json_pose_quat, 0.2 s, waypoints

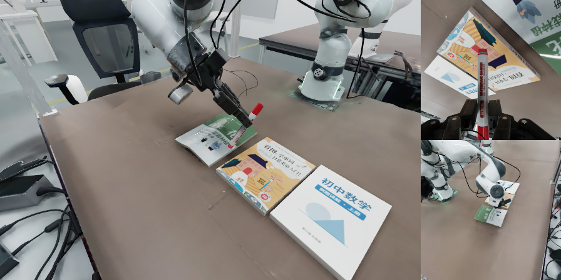R 573 36 149, -32 68 -67, -74 -62 -28, 14. Camera 923 289 431, -51 -57 -64, -74 67 0
{"arm": {"position": [0.573, 0.036, 0.149], "rotation": [0.280, -0.849, 0.336, 0.298], "gripper": 0.014}}

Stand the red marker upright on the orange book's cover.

{"arm": {"position": [0.561, 0.074, 0.154], "rotation": [0.316, -0.771, 0.402, 0.381], "gripper": 0.000}}
